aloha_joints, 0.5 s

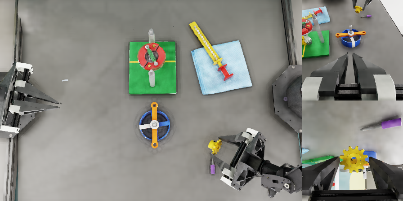R joints 55 6 48 -59 51 -49, -142 -184 59, 35 57 -74, -85 53 1, 44. L joints -11 -66 74 7 14 -7, -39 225 212, -14 -92 -36, -99 15 1, 5. Camera -152 -14 805, 20 2 -98, -1 -100 -3
[-0.185, -1.157, 1.294, 0.121, 0.245, -0.129, 0.08, 0.957, 0.099, 0.839, -1.026, 0.899, -0.863, 0.70]

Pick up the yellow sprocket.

[-0.185, -1.157, 1.294, 0.121, 0.245, -0.129, 0.07, 0.958, 0.075, 0.830, -1.003, 0.917, -0.898, 0.00]
